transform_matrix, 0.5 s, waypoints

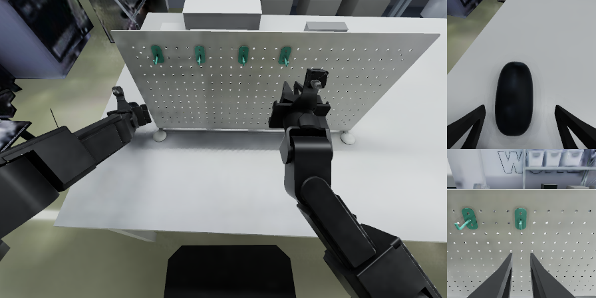R 550 -123 315, 100 -3 -5, -3 -100 0, 20. L 708 363 42, 75 22 -62, 28 -96 0, 83. Base. Camera 216 24 622, 50 0 -86, -1 -100 0
right matrix: 0.047 -0.035 0.998 0.550 0.000 -0.999 -0.035 -0.123 0.999 0.002 -0.047 0.315; gripper: 0.020
left matrix: 0.599 0.278 0.751 0.708 0.171 -0.961 0.219 0.363 0.782 -0.003 -0.623 0.042; gripper: 0.083
base: 0.000 0.000 0.000

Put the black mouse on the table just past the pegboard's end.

right matrix: 0.050 -0.035 0.998 0.550 0.001 -0.999 -0.035 -0.123 0.999 0.003 -0.050 0.315
left matrix: 0.597 0.269 0.756 0.665 0.169 -0.963 0.209 0.357 0.784 0.003 -0.621 0.087; gripper: 0.084
